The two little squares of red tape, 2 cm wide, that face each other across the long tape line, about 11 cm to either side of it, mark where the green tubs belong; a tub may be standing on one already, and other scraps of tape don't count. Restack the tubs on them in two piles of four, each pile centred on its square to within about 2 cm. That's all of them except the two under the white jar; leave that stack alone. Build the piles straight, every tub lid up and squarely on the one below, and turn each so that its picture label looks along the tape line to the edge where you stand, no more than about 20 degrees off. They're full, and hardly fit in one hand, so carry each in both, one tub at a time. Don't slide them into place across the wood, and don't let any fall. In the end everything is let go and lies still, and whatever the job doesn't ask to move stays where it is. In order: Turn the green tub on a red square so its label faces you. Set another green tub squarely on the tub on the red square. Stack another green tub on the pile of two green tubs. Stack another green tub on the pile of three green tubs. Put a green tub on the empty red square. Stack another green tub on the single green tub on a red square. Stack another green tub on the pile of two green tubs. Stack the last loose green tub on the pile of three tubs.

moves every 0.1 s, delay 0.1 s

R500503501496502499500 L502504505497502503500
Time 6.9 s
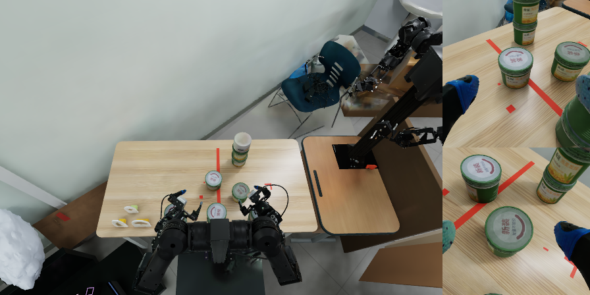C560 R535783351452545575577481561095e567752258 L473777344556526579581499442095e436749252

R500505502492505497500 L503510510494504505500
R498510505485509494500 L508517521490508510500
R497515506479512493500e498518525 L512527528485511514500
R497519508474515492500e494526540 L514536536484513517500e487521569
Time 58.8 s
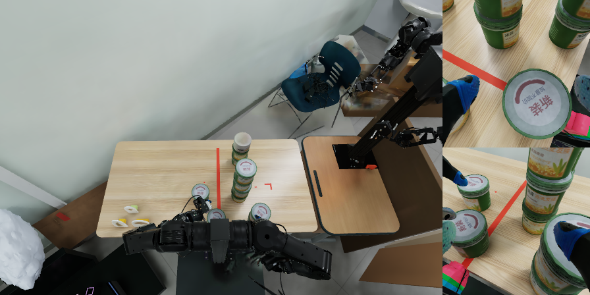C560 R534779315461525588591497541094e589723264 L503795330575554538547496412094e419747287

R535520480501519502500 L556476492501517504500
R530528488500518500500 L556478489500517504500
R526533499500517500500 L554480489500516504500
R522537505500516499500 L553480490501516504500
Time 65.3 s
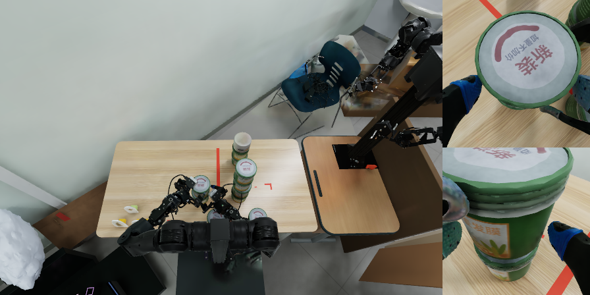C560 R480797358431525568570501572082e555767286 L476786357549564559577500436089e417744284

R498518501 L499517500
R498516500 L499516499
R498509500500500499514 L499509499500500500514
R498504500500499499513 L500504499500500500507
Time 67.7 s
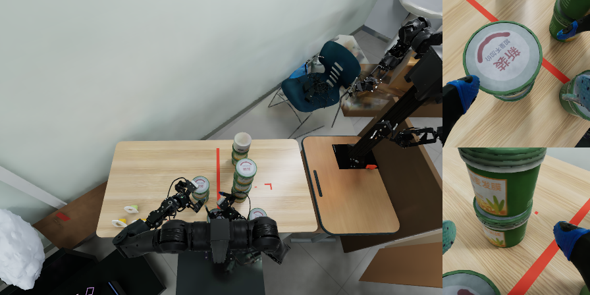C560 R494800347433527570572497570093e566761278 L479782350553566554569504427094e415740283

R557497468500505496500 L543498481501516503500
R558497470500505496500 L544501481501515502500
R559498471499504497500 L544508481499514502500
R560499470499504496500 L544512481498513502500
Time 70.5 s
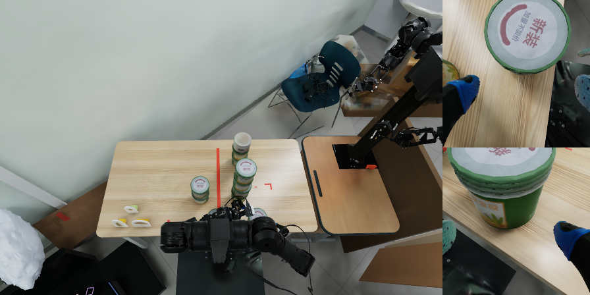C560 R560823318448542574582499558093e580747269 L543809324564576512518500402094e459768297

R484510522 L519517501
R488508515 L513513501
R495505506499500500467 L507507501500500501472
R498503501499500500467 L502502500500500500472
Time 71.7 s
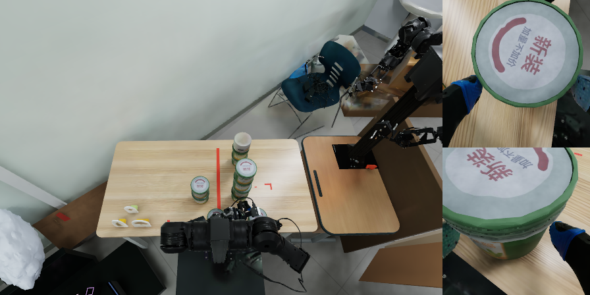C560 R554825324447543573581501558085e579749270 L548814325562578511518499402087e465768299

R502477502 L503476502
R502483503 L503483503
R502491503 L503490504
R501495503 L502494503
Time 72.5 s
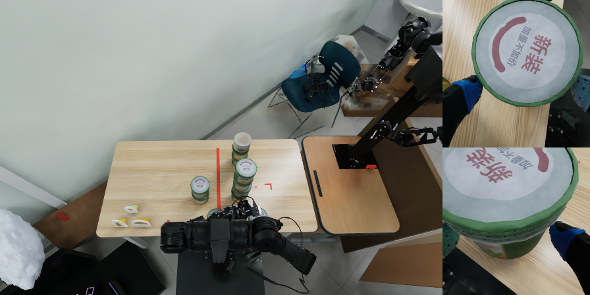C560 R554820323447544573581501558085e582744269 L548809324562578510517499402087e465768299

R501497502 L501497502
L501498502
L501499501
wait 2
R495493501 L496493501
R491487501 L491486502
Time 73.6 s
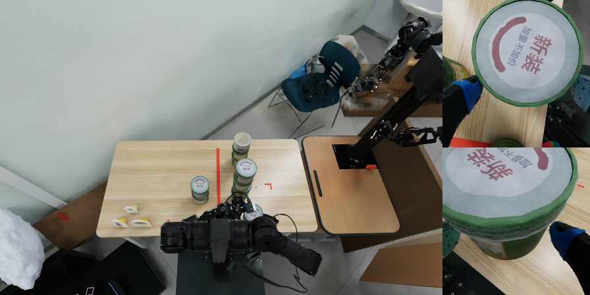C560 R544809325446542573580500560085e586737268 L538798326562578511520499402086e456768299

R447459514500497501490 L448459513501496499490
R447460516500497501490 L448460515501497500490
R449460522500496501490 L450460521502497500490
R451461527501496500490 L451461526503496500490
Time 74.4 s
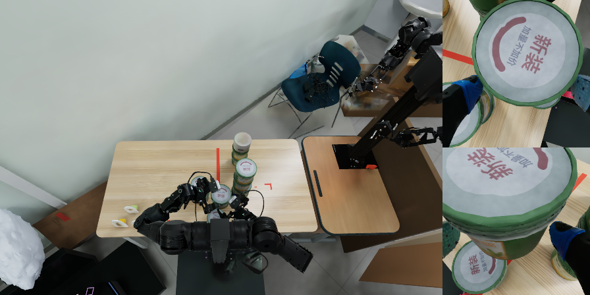C560 R503778340436542565572502569085e579749273 L497768341561577519533498406086e425751302

R451480537501493499490 L450482536501492500490
R453489539501492499490 L452490538501492500490e481473493
R463500533501494499490 L462501532499494500490e487480496
R473506526501496499490 L471507525499496500490
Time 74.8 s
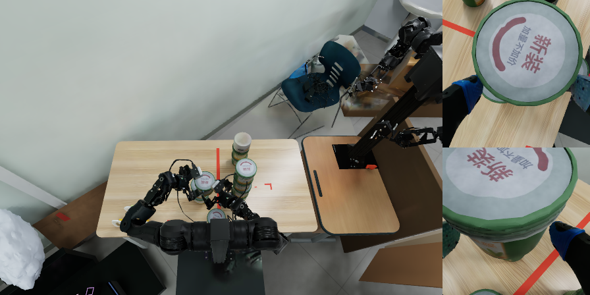C560 R485772354431541559566501575085e563764289 L478762354558577526541500409086e417741300

R486514514 L484514514
R493516506 L492517506
R497517501 L496517501
R498516500 L498516499
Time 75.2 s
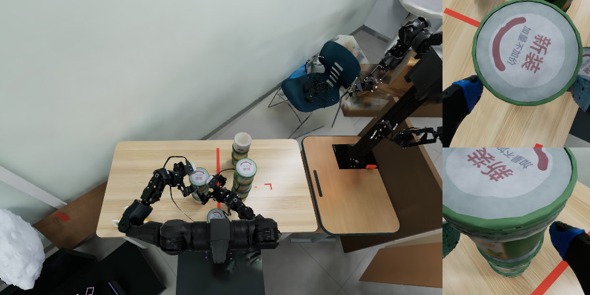C560 R479777359429541558564501577085e557766295 L473766359558577528543500410086e416740299

R499510499500500499514 L498510499499500501514
R499504499500500498510 L499505499499500501510e497495499
R499504498499499498508 L499505498498500501508e497495500
R498503498 L496507497497500502500
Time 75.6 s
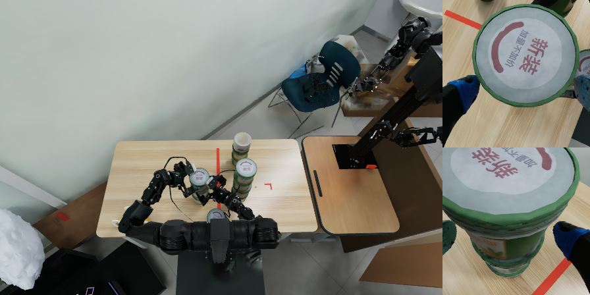C560 R479778360430540559564500577093e557766294 L474767359559575529543501410094e416740299

R498503499 L495507497498500502500
R499503499 L496507497498500502500
R498502498 L497506497
R498501498 L498504498
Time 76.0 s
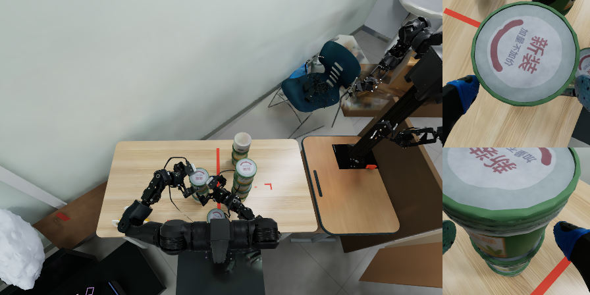C560 R479779359430541558564501577093e557766294 L473768359559576528543500410094e416739298

L499503499
hold
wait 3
R505497496 L494495497
R510494491 L489491495
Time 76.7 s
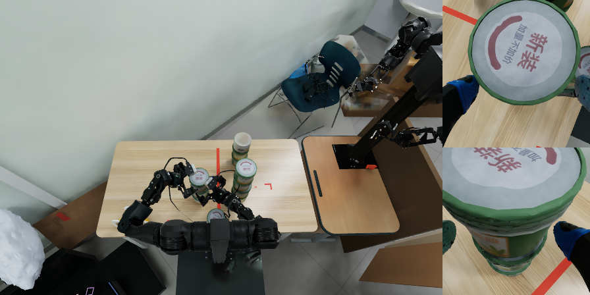C560 R479779359430542558564501577093e559766293 L472768358558577527543499410094e415738297

R516496485 L484496492500498498500
R519501481499501499500 L484504488499496496500
R522510474496498497500 L484523478499495493500
R525516469496496496500 L487536472501495490500
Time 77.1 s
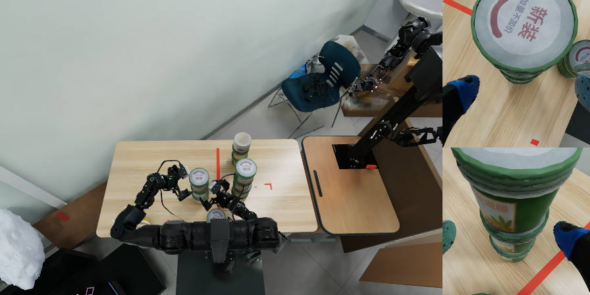C560 R484779352430544556563501578093e564764289 L467769355560574531547498412094e412733291

R530524465495494493500 L496552461500501488500
R532528461494492493500 L505559458501505485500
R533530462495491493500 L512562460502507484500e509530488
R533532462495490492500 L517561462503507484500e516542492
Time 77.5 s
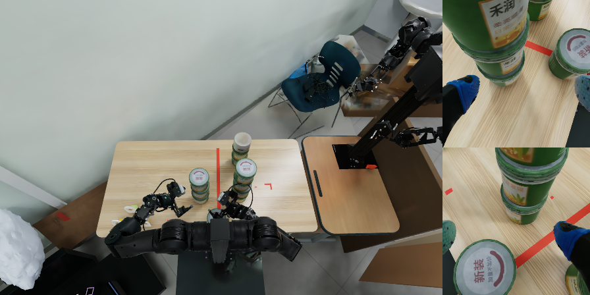C560 R498791336429555544553502585093e577754281 L468791339576557531541496409094e413734281

R531535464495491491500 L522559468505509484500
R531538466495492491500 L525558473506510484500
R524539473496494491500 L525554477505510485500
R518541478496496491500 L522550481505508487500
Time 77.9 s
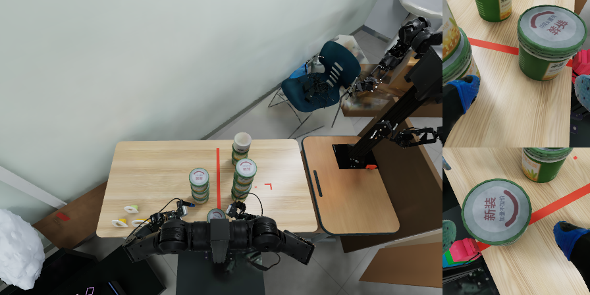C560 R508803325431564533544501590093e584746278 L477811327590538523526497403094e422750281

R509532486498498495500 L514536489504505492500e534528528
R503523492498500497500 L510526492502504495500e530519525
R500511497 L503513498501502498500
R500503500 L501505502
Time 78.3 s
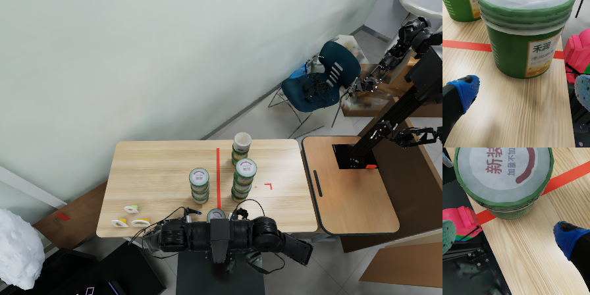C560 R512815319435570529542501591093e583747277 L484824322595526517518499402094e434761290

L500499502
L500499502
L501499502
L501499502
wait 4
R495504503 L508501502
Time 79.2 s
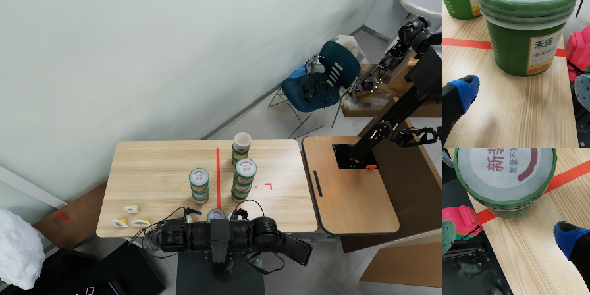C560 R512815319435570529542501591093e582748277 L483825322595526517518500402094e436762291

R489508506 L515503503
R481514509 L526505505
R477519511 L532507506
R480517509 L527506506
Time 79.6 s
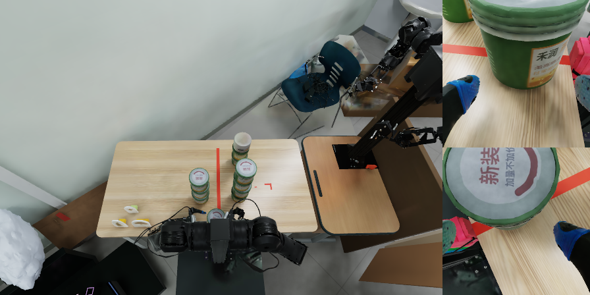C560 R507819322435570530542500591093e578753278 L491827323595526516517500401094e439764292

R486513506 L518505504
R494507502500499500467 L507504502500500501468
R498502499500499500467 L502502501500500500468
R501501500500500500476 L499500501500500500477
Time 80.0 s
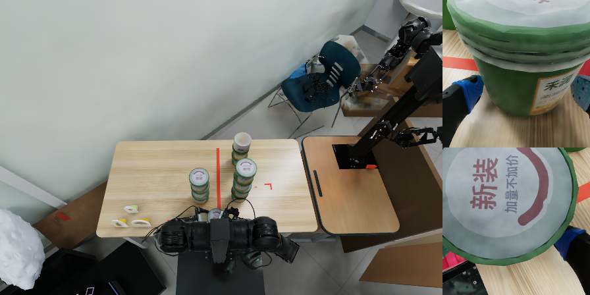C560 R502823324435570529542501591087e573758279 L497828325595525517517500401086e443766293

R501501500500500500476 L499501501500500501477
R501501500500500499475 L499501501500500501477
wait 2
R500493500 L499494501
R500485500 L499486501
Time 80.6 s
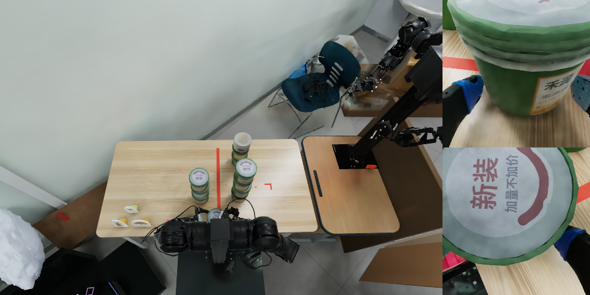C560 R502823324436571529542501591087e573757279 L498828325595527516517500401086e442765292

R499479500 L499479500
R499477501 L499477501
R499485501 L499485501
R499492501 L498493501
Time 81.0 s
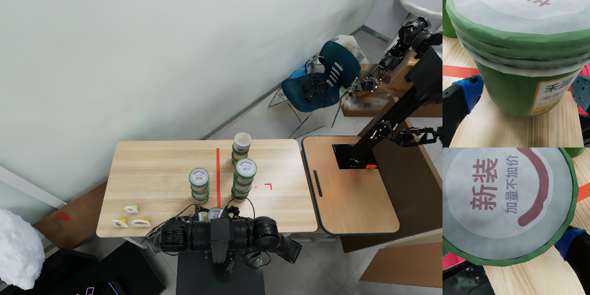C560 R502817324436571529542500591087e575756279 L498822325595528516517500401086e437763289

R500496500 L499496500
R500496500 L499497500
R499496500 L498497500
R499496501 L498497501
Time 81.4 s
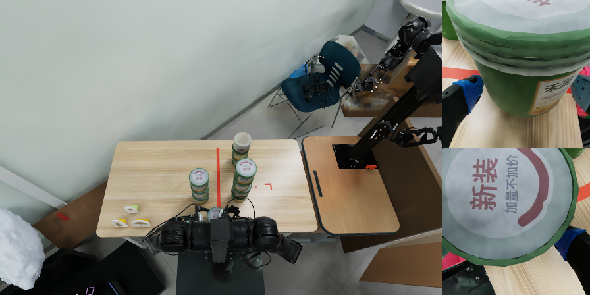C560 R502817324436571529542500591087e575756279 L498822325595528516517500401086e436763288

R499497501 L498498501
hold
hold
hold
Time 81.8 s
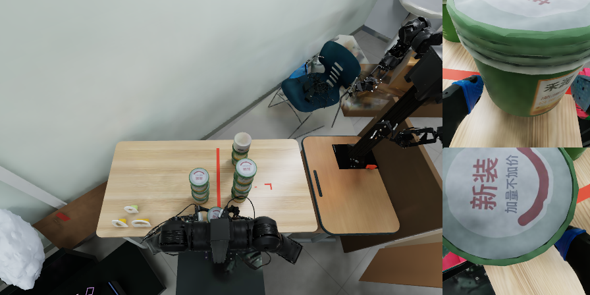C560 R502816324436571529542500591087e575756279 L498821325595526516517500401086e435762288

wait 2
R499492501500499500490 L499492501500499500490
R498484503500498500490 L498483502500497500490
R494468505501495500490 L493468504500494500490
R491456506501492500490 L490455506500492500490
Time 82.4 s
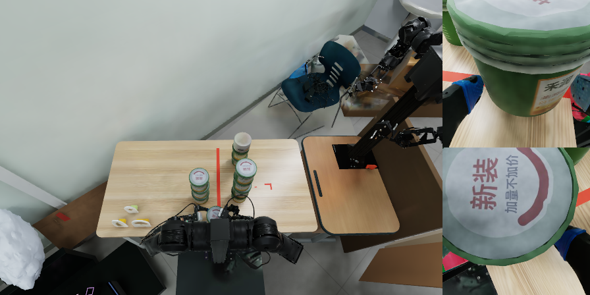C560 R501812324435571527540501592087e576755280 L497816325595527518519499402086e432760285

R487442511502489500490 L486441509501489499490
R485435513502487500490 L485434511502487499490e463456485
R486433515502484500490 L487432512502484499490e465450490
R488434518503482499490 L489432513502482500490
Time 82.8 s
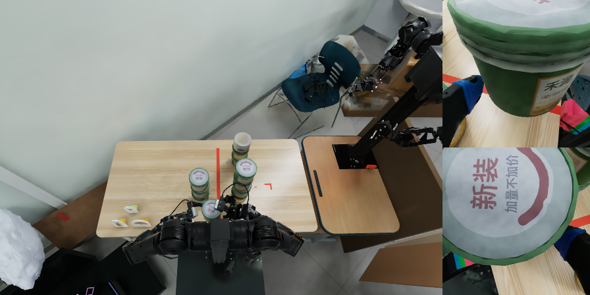C560 R496789327430570516525503597087e577755288 L491794327591527532534498406086e419745277

R492439515503485499490 L492437511502485500490
R495444511503489499490 L495441508502489500490
R496455507502494499490 L497453505501494500490
R497465507503498498490e499481536 L497462506
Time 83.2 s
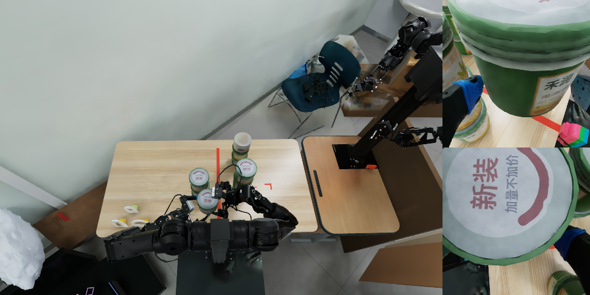C560 R492765331428569504507502600087e573754308 L487770331583527548551499414086e410723280

R495469511502501498490e498477536 L494467510500501499490
R493467515502502498490 L492467515500502499490
R490472527502501498490 L489470527
R487477536501501498490 L485475536501501500490e509475508
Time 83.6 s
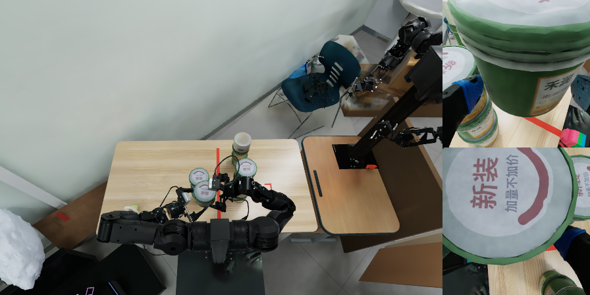C560 R489751336428569505509501600087e570746321 L484756335584526547549499413086e410703291

R488486538501500498490e488475527 L486484538501500500490e503493505
R490493536501498498490e493475521 L488492536501498500490
R493500530500498498490 L490498530
R493502527500498498490 L492500526500498500490
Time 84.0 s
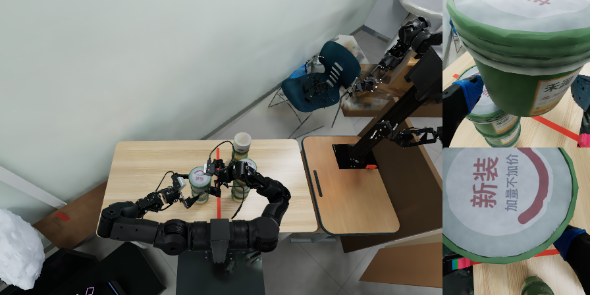C560 R484746350428569506509500600086e564739331 L479751349584527547549499413086e412698294

R494505525500497498490 L492504524500497500490
R494507525500496498490e492489510 L492507525500496500490
R496512517500497499490e497493505 L495512516
R500516509 L497515508
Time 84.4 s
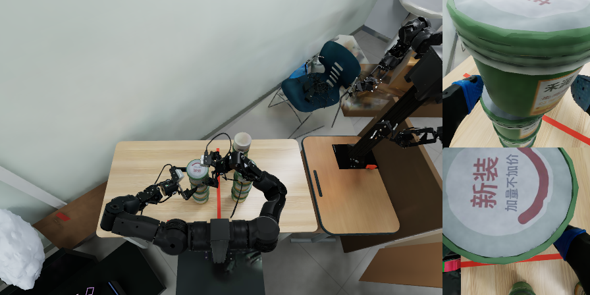C560 R481748359428569503505500600086e561737334 L476753358582527550552499415086e412701299

R500517502 L498516502e500511508
R500516500 L498515501e500510506
R500510500500499499514 L498508500500499499514
R500505500499499499509 L498504500500499500510
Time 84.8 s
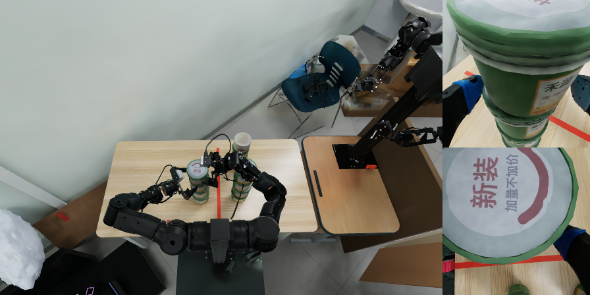C560 R481752361428569503504500600087e561738333 L476757360582526551553500415086e413703303

R500504500499500499507 L498503500499499501508
R500503500 L498504499
R500503499 L498504499
R500504500 L498504499
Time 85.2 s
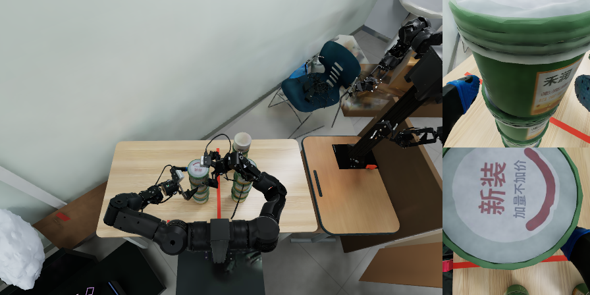C560 R481752361428569504504499600093e561738333 L476757360582525551553500415094e413703303

R500503500 L498503500
R501503500 L499502500
hold
hold
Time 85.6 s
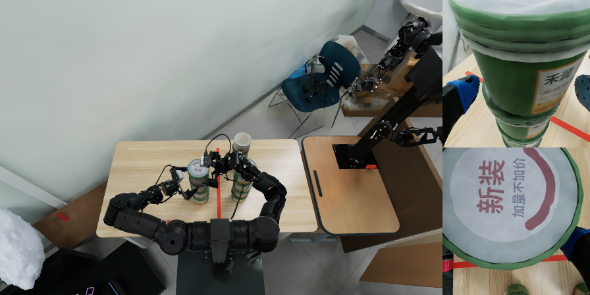C560 R481753361428570503504499600093e561738333 L476758360582526551553500415094e413703303

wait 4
R505495499 L493498497
R511491499 L487496493
R517485500 L483493490
R519480501 L481492489
R517481500 L483492490
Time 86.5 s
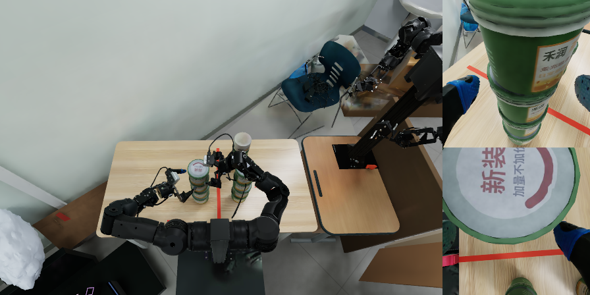C560 R486751360429570502505502600093e564736332 L470757357581527552554499416094e411704296

R515484500 L485492492
R509489500e510489499 L492494496
R504494501e506491500 L497497499
R500497500 L500497500
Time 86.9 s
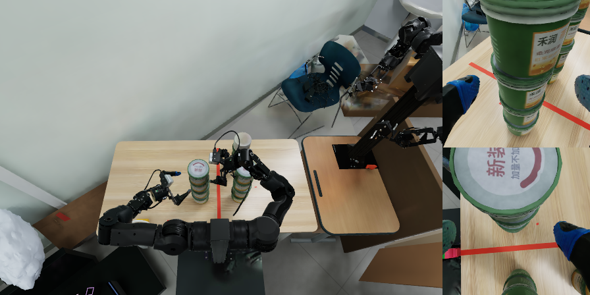C560 R491746361429570503505501600093e568733332 L465756354581527552555499416094e410705289

R499497499
R499497499
R499497499
R500498500
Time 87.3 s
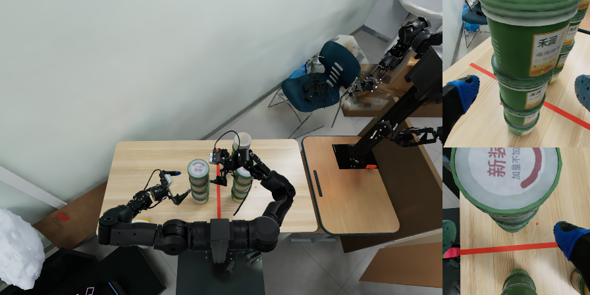C560 R491746360429570503505501600093e568733332 L465755354581527552554499416094e410704289

hold
hold
hold
hold
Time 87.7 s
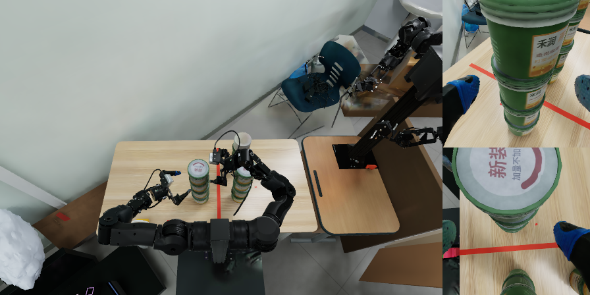C560 R491746360429570503505500600093e568732332 L465755354581527552554499416094e410704289

hold
hold
hold
hold
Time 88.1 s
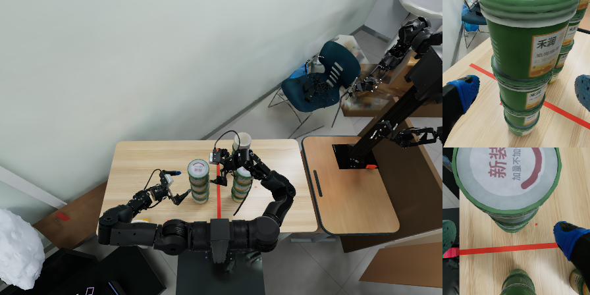C560 R491746360429570503505500600093e568732332 L465755354581527552554499416094e410704289

hold
hold
hold
hold
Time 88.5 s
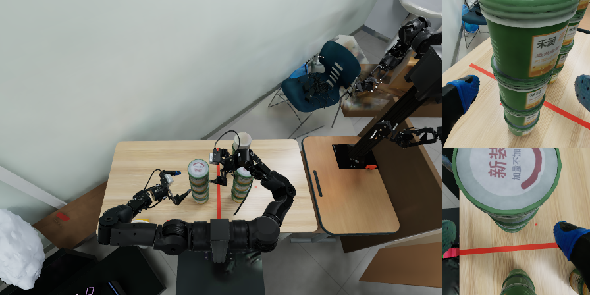C560 R491746360429570503505500600093e568732332 L465755354581527552554499416094e410704289

hold
hold
hold
hold
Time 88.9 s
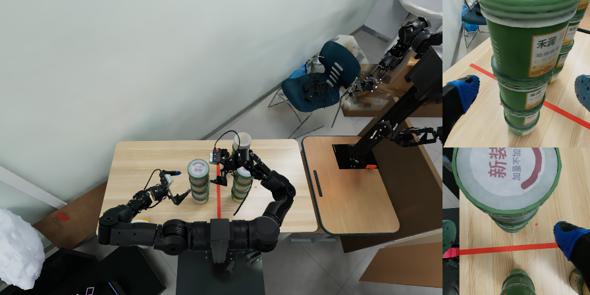C560 R491746360429570503505500600093e568732332 L465755354581527552554499416094e410704289

done
